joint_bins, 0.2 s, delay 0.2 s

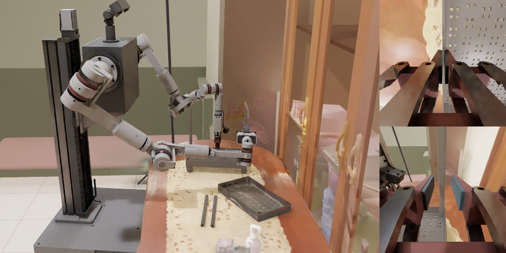R joints 141 -102 -92 -32 73 78 -93, 588 132 166, 1 98 -20, 100 -1 -1, 28. L joints -119 -84 145 -104 -30 114 -64, 455 173 56, 0 0 -100, 0 -100 0, 3. Camera 510 -1778 889, -9 93 -34, 100 10 0

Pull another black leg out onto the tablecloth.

130 127 128 133 129 127 126 0 128 128 128 128 128 128 128 0
